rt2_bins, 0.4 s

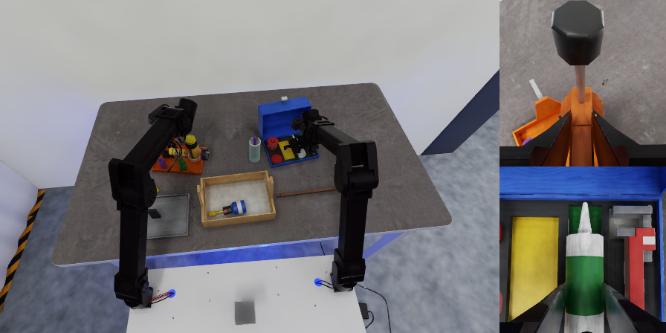R 507 -265 28, 41 8 -91, 18 -98 -1, 32. L 532 258 131, 44 56 -70, 77 -63 -1, 16. Camera -127 -16 881, 55 -4 -83, -8 -100 -1

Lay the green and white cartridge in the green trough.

0 128 128 128 127 128 128 255 128 128 122 128 128 128 255
